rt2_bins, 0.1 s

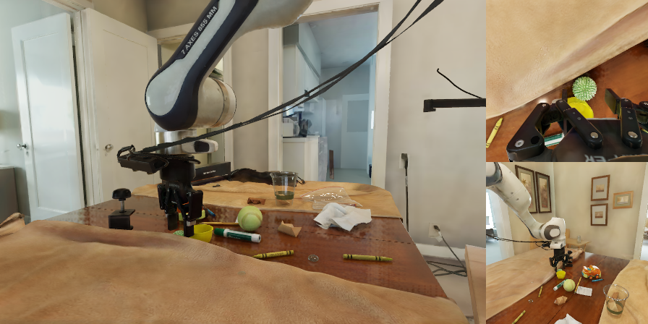R 647 148 40, 0 0 -100, 99 -13 0, 61. Camera 187 530 250, 59 -80 -11, -80 -59 -2

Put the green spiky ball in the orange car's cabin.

0 128 128 126 128 128 128 76
